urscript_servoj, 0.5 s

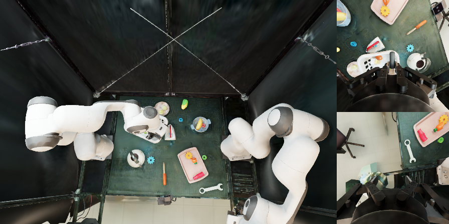R joints 43 -18 40 -146 15 131 33, -421 -372 221, 0 0 -100, 98 -19 0, 85. L joints 14 -19 -7 -154 -9 133 4, 56 80 201, -8 2 -100, -85 53 8, 17. Camera -232 -28 1377, 35 1 -94, 0 -100 -1
servoj([0.7453, -0.3147, 0.6960, -2.5494, 0.2670, 2.2841, 0.5752]) # right
rq_move(0) # right
servoj([0.2406, -0.3270, -0.1160, -2.6876, -0.1609, 2.3211, 0.0653]) # left
rq_move(205) # left

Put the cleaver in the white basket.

servoj([0.2894, -0.0030, 0.0069, -2.6828, -0.1703, 2.5870, 0.4333]) # left
rq_move(255) # left
